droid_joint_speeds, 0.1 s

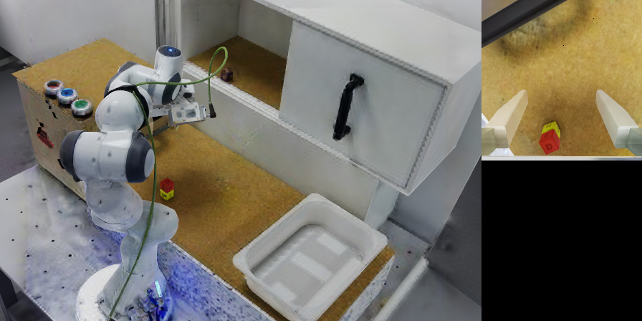R joints 29 -32 4 -143 10 116 10, 322 243 175, 4 17 -99, 90 -43 -4, 80. Camera -619 -875 1287, 59 48 -65, 67 -74 7

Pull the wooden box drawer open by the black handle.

[0.17, 0.28, 0.08, 0.30, 0.07, -0.01, -0.24, 0.00]
